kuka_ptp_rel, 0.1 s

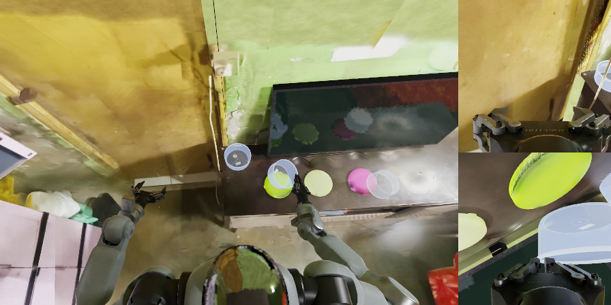R joints -82 39 -1 106 -109 -21 -26, 476 -314 117, 93 -2 -36, 18 88 44, 8. L joints 116 -42 -61 -126 -52 35 4, 421 346 233, 78 -20 -60, -26 -97 0, 102. Camera 35 16 1336, 43 0 -90, -3 -100 -1

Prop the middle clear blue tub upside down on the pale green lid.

R: PTP_REL {A1 -1.99, A2 2.11, A3 2.92, A4 -1.17, A5 8.74, A6 -2.05, A7 6.55}
R: GRIP(0.0)
